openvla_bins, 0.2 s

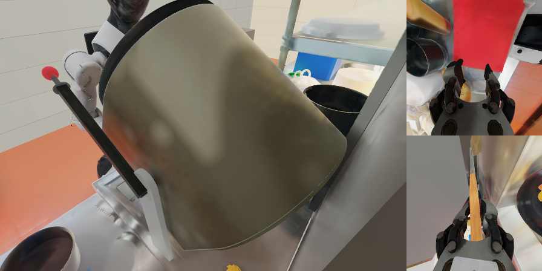R -123 135 815, 87 42 -27, -11 69 72, 22. L 108 -267 1125, -3 99 16, -88 -10 47, 45. Camera 846, 0 -80 -60

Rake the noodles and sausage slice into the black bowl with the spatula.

142 141 114 128 133 131 0 128 128 128 128 128 128 97
